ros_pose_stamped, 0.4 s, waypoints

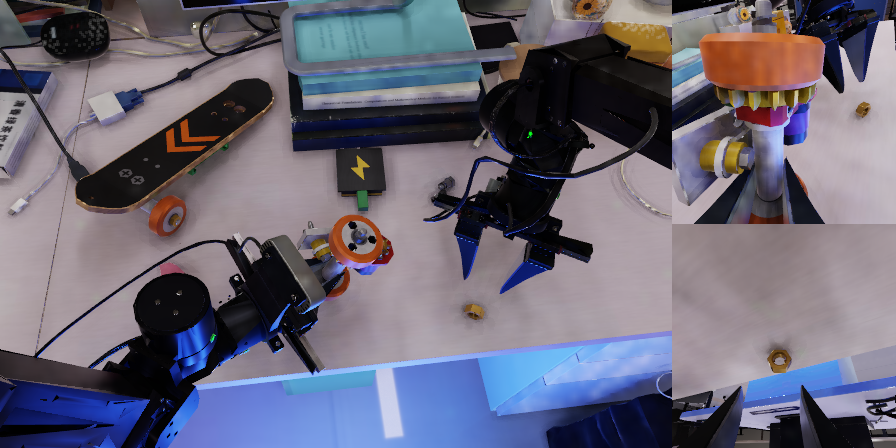R 297 -181 54, -41 24 -88, -51 -86 0, 38. L 316 -2 76, 50 -84 -19, -86 -47 -19, 18. Camera 77 17 605, 49 -5 -87, -11 -99 0
right_pose: {position: {x: 0.2966, y: -0.1807, z: 0.0543}, orientation: {x: -0.935, y: 0.255, z: 0.238, w: 0.065}}
right_gripper: {position: 0.0379}
left_pose: {position: {x: 0.3161, y: -0.0018, z: 0.0756}, orientation: {x: 0.630, y: -0.446, z: 0.580, w: 0.260}}
left_gripper: {position: 0.0178}

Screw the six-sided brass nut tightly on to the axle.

right_pose: {position: {x: 0.2931, y: -0.1825, z: 0.0538}, orientation: {x: -0.933, y: 0.257, z: 0.244, w: 0.060}}
right_gripper: {position: 0.0368}
left_pose: {position: {x: 0.3159, y: -0.0013, z: 0.0753}, orientation: {x: 0.628, y: -0.448, z: 0.580, w: 0.262}}
left_gripper: {position: 0.0000}
